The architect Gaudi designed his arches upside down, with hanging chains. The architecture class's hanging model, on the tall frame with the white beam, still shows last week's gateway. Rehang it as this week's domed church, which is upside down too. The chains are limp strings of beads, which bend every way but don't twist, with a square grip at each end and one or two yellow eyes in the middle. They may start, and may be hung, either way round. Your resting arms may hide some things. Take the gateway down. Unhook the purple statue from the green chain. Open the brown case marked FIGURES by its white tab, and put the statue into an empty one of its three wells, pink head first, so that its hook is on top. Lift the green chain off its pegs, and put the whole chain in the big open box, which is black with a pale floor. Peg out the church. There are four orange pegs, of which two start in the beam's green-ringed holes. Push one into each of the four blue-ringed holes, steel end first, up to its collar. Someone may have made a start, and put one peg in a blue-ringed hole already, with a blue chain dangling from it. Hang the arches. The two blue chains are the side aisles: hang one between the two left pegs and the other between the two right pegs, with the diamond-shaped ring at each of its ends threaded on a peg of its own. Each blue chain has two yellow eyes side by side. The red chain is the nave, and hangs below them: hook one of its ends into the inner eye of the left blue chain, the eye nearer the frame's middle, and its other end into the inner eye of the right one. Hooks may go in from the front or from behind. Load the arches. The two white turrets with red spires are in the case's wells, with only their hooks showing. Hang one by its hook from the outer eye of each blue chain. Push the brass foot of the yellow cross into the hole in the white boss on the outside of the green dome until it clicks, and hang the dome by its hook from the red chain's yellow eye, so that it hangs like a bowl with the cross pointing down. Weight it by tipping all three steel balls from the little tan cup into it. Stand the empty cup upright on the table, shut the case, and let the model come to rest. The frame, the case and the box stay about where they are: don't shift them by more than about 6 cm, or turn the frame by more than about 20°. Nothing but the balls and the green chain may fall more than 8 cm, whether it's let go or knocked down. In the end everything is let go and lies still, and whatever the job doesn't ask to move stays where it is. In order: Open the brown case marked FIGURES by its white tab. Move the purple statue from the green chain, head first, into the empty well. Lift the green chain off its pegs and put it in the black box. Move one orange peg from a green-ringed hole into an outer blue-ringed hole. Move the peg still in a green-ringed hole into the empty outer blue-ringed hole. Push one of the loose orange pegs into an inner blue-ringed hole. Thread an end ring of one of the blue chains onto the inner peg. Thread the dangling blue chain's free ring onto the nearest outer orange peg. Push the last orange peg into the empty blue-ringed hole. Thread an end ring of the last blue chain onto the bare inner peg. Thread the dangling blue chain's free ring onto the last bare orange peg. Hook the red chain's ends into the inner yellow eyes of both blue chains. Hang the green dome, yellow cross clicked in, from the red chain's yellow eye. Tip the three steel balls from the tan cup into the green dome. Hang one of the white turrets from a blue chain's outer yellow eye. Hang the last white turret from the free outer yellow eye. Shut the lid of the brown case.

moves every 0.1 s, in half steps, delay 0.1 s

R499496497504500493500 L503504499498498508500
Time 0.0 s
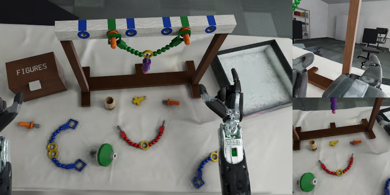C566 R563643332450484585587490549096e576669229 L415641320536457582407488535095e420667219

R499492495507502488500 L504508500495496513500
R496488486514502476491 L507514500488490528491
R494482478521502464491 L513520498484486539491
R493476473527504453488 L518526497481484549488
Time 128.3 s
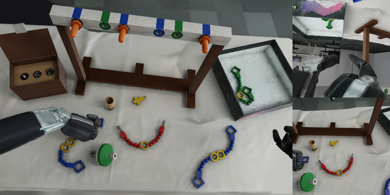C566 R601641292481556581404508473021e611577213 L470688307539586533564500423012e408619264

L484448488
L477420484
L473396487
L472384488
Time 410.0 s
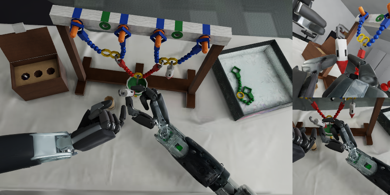C566 R499644318414472543551445566018e574661248 L491638307548507588586473456032e403614259

R490496506504510505500 L494500506497490489500e499522495
R494496503 L495500504499494495500e499516495
R496498500e490506494 L496502502
Re492506493
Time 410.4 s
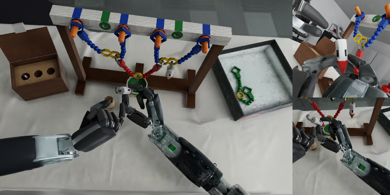C566 R497643320418469547556445562018e570662248 L490638308543506590586467461033e403617259

hold
hold
hold
L503502511503494499500
L510502519503492499500
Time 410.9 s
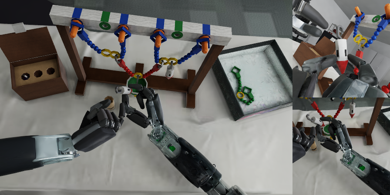C566 R497643320418468547557445562018e569663248 L490638308542506590586467462033e403618259

L518504529502488497500
L522504538505484496500
L520502533504490498496
L514500527501494498500
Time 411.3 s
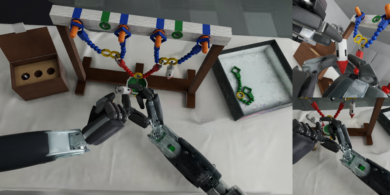C566 R497643319418468547557445562018e569663248 L493639314534503594589466469033e408621263

L509500521
L506500517
L504498509500500500493
L502498504500500500493
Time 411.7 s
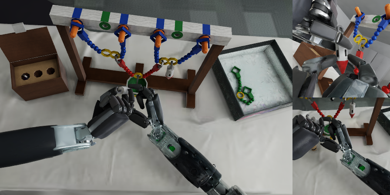C566 R497643319418468547557445562018e569663248 L495639318532503595589466471032e411622265

hold
hold
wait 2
L500500500500500500491
L500500500500500500491
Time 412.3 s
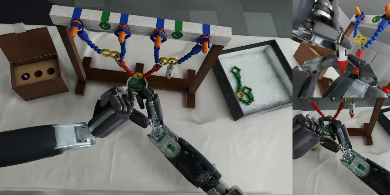C566 R497643319418468547557445562018e569663248 L495639318532503595589466471025e411622265

hold
hold
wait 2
L500500500500500500492
L500500500500500500492
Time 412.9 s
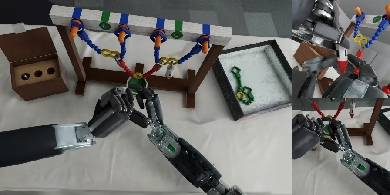C566 R497643319418469547556445562018e569663248 L495639318532503595589466470019e411622265

L500502500500500500494
L500502500500500500494
L500500500500500500495
hold
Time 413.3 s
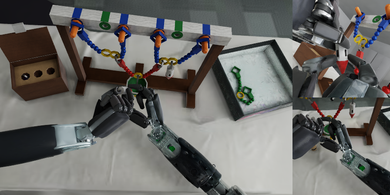C566 R497643319418469547556445562018e569663248 L495639318532503595589466470019e411622265

hold
hold
hold
R500500500500500500514
hold
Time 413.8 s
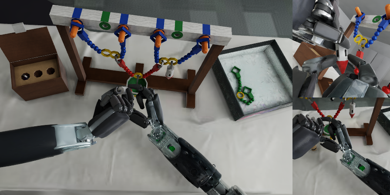C566 R497643319418468547556445562018e569663248 L495639318532503595589466470019e411622265

R502500501500500500496
R502500501500500500494
hold
hold
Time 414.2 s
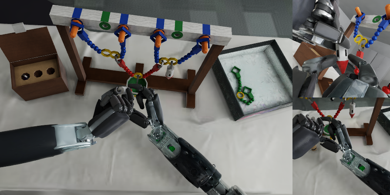C566 R497643319418468547556445562021e569663248 L495639318532503595589466470019e411622265

hold
hold
R500500500500500500510
R500500500500500500510
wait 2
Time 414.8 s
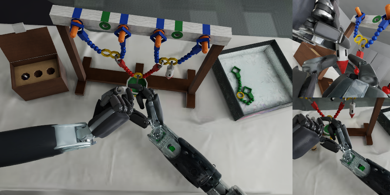C566 R497643319418468547556445562021e569663248 L495639318532503595589466470019e411622265

hold
R500500500500500500512
R500500500500500500512
R500500500500500500508
R498500499500498500505
hold
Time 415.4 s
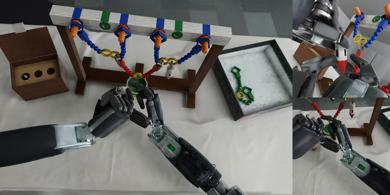C566 R498643319418468547557445562028e569663248 L495639318532503595589466470019e411622265

hold
R507504495
R518508489
R533514480
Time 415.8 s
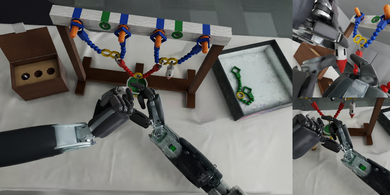C566 R499644319418468547556445562029e570663247 L495639318532503595589466470019e411622265

R543518474
R556518468490502497500 L493500505501504510490
R562516464482504494500 L487498511501510519490
R575512458479508492500e563498428 L478494517502512529490
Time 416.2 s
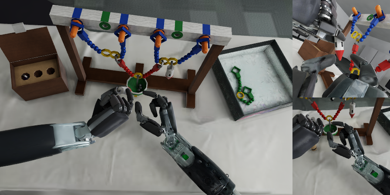C566 R510647313418472550556448564029e581662237 L494639319536505593590472467019e410620265

R584510454475508490500e569488420 L475492520502514536490
R590510453474508489500 L474492522501514538490
R589510454472508488500 L474492522501514538490
R590510457472508488500 L475492523502514536490
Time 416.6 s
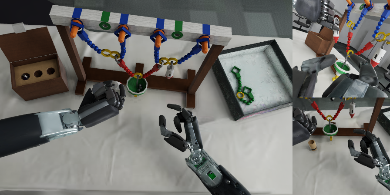C566 R529648304420489559557457570029e595657223 L489639323544516588590497456019e407612264

R590512460474508489500 L478492526503514534490
R592514468474508489505 L480492530502510524490
R596516475474508489505 L479492532503506515490
R593514480477508491506 L482496531502504513490
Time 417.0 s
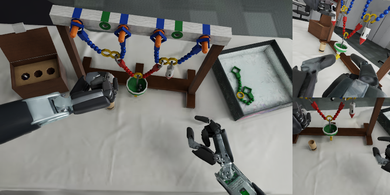C566 R546650298423504563559466574029e606647211 L486637328547523585585513449019e407607264

R586514483480508491506 L486496531500504512490
R570512487482506492506 L493496524499504509490
R554510490485504494505 L496496519500502507490
R535508492491502495500e504482481 L497498512
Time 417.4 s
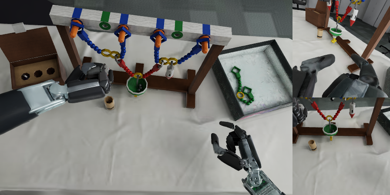C566 R564653295427518566561474575032e613634203 L483637334547527584582520447019e408605265

R521506496495500497500e501494487 L498500508501502503490
R510504499
hold
hold
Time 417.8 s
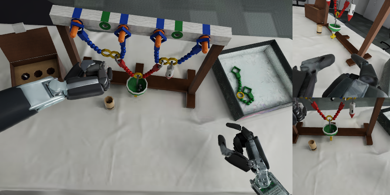C566 R566653294427521565561475575032e613632201 L482637335548527584582521447019e409605265

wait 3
L501500505496496500490
L501500510491494499490
L501498514488490500490
L500496516487488499490
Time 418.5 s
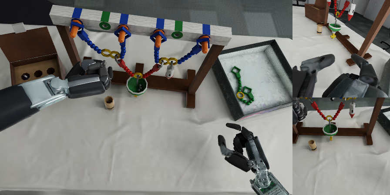C566 R566653294427521565561475576032e613632201 L482637336545531584583519448019e410605266

L502494513489490498490
L501496510492494498490
L501496505
hold
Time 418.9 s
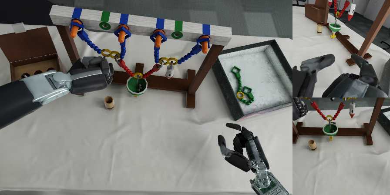C566 R566653294427521565561475576033e613632201 L483637338540537584586514452019e411605267

hold
hold
L500498507
L504500514
L504500516
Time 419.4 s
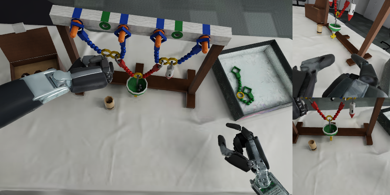C566 R566653294427521565561475576033e613632201 L483637339540537583587514452019e412605268

L505498519
L503498518
L504498514
L503500506
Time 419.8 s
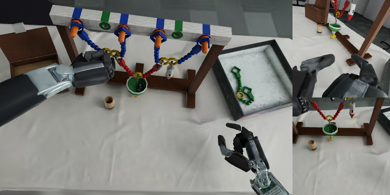C566 R566653294427521565561475576033e613632201 L484637343540537583587514452019e415606269

hold
hold
hold
hold
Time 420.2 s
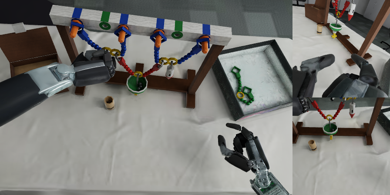C566 R566653294427521565561475576033e613632201 L484637343540537583586514452019e415606270

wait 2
L498502499497500501490
L498502499495500501490
L499504497490500501490
L501504498490500501490
L501504498490500501490
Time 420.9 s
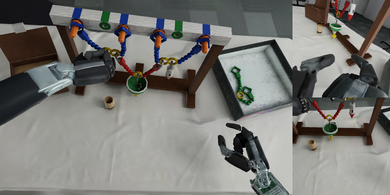C566 R566653294427521565561475576033e613632201 L484638343540542582586512451019e415606270

L501502498491500499490
L499502497491500499490
L500504496490500501490
L501504498490500501490
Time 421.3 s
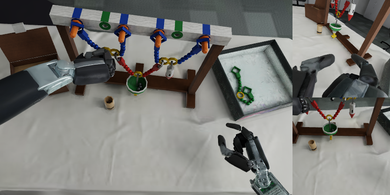C566 R566653294427521565561475576033e613632201 L484638343539548579587509451019e416606270

L501506498490500501490
L499510497
L502512497
L502512497
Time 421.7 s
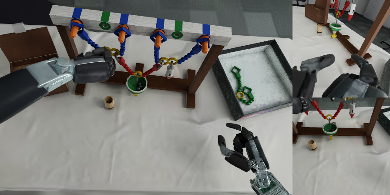C566 R566653294427521565561475576033e613632201 L484638343539551577587507451019e416605270

L500512496
L500512496
L499512497
L500512496
L500512496
L500512496
L500512496
L500512496
L500512496
L500512496
L500512496
L500508496
L500504496
L500500496
L500498496
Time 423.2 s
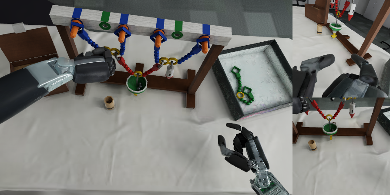C566 R566653294427521565561475576033e613632201 L484638343539551576587507451019e416605270

hold
hold
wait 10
L497496501
L497494501
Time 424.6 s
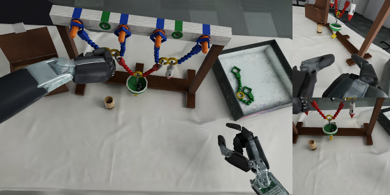C566 R566653294427521565561475576033e613632201 L484638342539552576587507450019e416605270

L499494502
hold
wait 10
L500504496
L499506490
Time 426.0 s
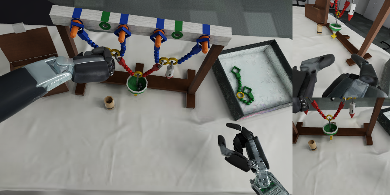C566 R566653294427521565561475576033e613632201 L483638342539552576587507450019e416605270

L499506486
L497504485
L497502485
L497502485
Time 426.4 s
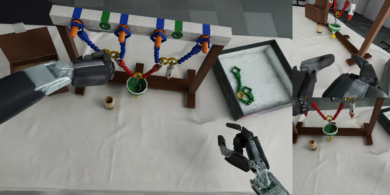C566 R566653294427521565561475576033e613632201 L483638340539552576586507450019e414605269

L499502486
L498500487
L498500492
hold
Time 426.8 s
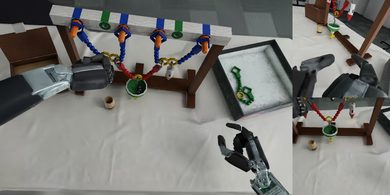C566 R566653294427521565561475576033e613632201 L483638337539552576586507450019e413604268

hold
hold
hold
hold
hold
hold
hold
hold
L500498500
L500496500
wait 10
L501500505497500498490
L503500511494500494490
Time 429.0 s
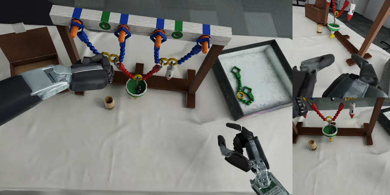C566 R566653294427521565561475576033e613632201 L483638337539552576587507450019e413604268

L504502516494500494490
L506502517492500493490
L506506510495500497490
L502510504
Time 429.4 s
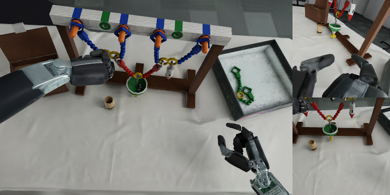C566 R566653294427521565561475576033e613632201 L483638340541554573587501450019e414605269

L502508501
L499506502
L500504500
L500504500
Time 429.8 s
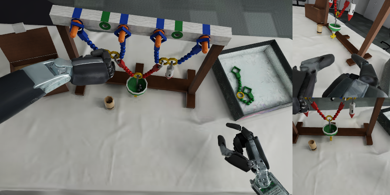C566 R566653294427521565561475576033e613632201 L484638340541554573587501450019e415605269

L500504500
L500504500
L500504500
L500504500
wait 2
L502502501498500499514
hold
L500500500500500500496
L501500498500500500492
